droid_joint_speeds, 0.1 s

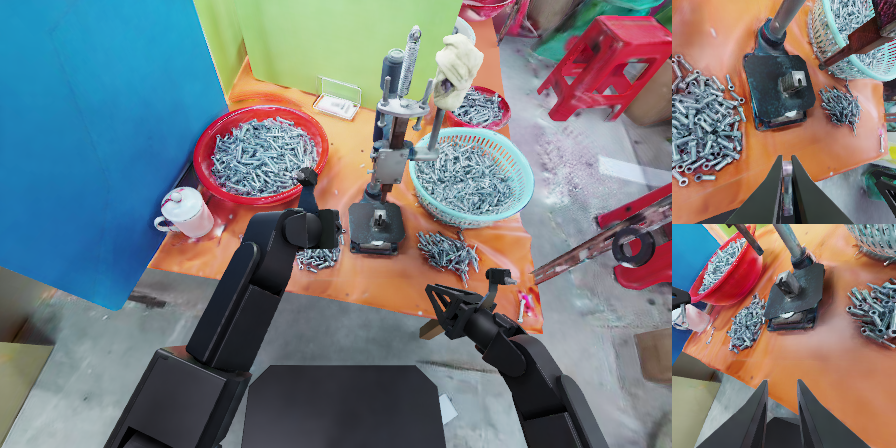R joints 24 8 -6 -94 -39 28 27, 393 -167 112, 74 51 -43, 22 -80 -56, 22. L joints 3 -3 -21 98 32 10 -62, 499 23 162, 42 -53 -73, -23 -85 48, 6. Torso joints 40. Base. Camera 217 24 674, 50 0 -87, 0 -100 0

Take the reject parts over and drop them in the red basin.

[0.08, 0.00, -0.15, -0.20, 0.07, -0.30, 0.22, 0.78, 0.29, -0.06, 0.05, -0.22, -0.12, 0.14, -0.25, 1.00, 0.000, 0.000, 0.000, 0.00]
